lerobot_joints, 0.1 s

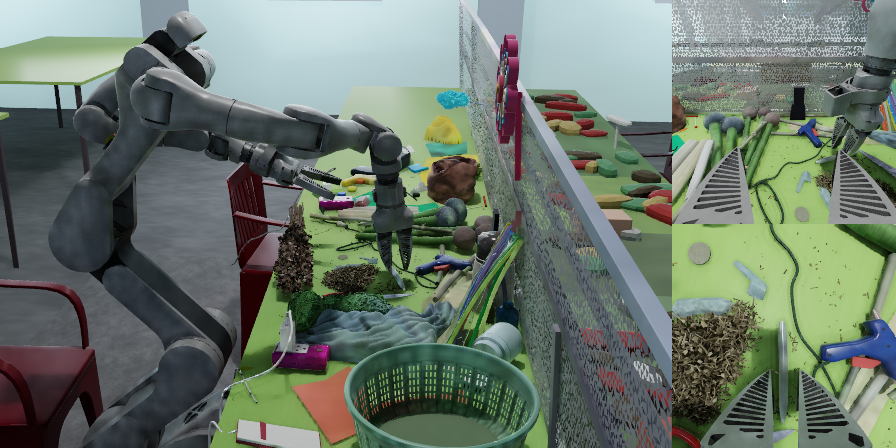R joints 29 -7 -98 -80 11 -57 59, 519 81 36, 12 7 -99, 96 26 13, 33. L joints 126 -17 -5 -163 6 16 -20, 341 246 190, 93 -3 -36, -3 -100 -1, 119. Camera 546 -1769 827, -9 93 -34, 100 10 0
{"right_j1.pos": 28.7, "right_j2.pos": -6.6, "right_j3.pos": -97.9, "right_j4.pos": -79.8, "right_j5.pos": 11.4, "right_j6.pos": -56.8, "right_j7.pos": 58.7, "right_grip.pos": 27, "left_j1.pos": 126.4, "left_j2.pos": -16.6, "left_j3.pos": -5.3, "left_j4.pos": -163.0, "left_j5.pos": 5.9, "left_j6.pos": 15.8, "left_j7.pos": -19.8, "left_grip.pos": 99}

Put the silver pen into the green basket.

{"right_j1.pos": 29.1, "right_j2.pos": -6.3, "right_j3.pos": -99.3, "right_j4.pos": -79.3, "right_j5.pos": 13.4, "right_j6.pos": -56.0, "right_j7.pos": 56.8, "right_grip.pos": 27, "left_j1.pos": 126.4, "left_j2.pos": -16.6, "left_j3.pos": -5.3, "left_j4.pos": -163.0, "left_j5.pos": 5.9, "left_j6.pos": 15.8, "left_j7.pos": -19.8, "left_grip.pos": 99}
